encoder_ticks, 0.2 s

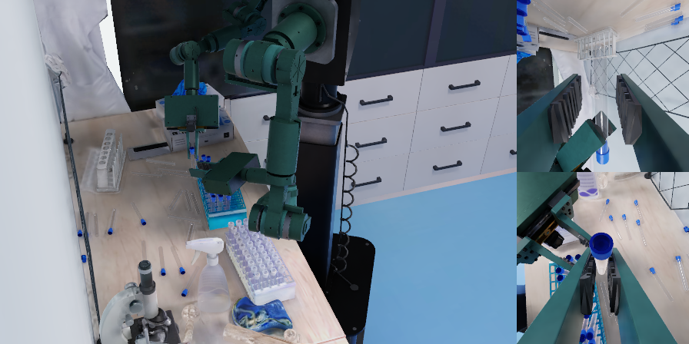R joints -56 108 55 -53 41 66 -57, 302 182 231, -17 63 -76, 97 24 -1, 11. L joints 94 74 -11 -82 81 71 69, 286 193 188, 91 -31 -27, 32 95 1, 29. Torso joints 61. Base. Head 11 65. Camera -226 1655 1352, 18 -77 -61, -97 -22 0
1412,3275,2669,1440,2513,2797,1401,11,3113,2887,1924,1111,2974,2859,2828,29,61,0,0,2048,2178,2783

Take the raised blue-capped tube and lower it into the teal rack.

1413,3274,2669,1439,2513,2797,1398,3,3157,2867,1923,1053,2976,2869,2806,48,61,0,0,2047,2179,2782
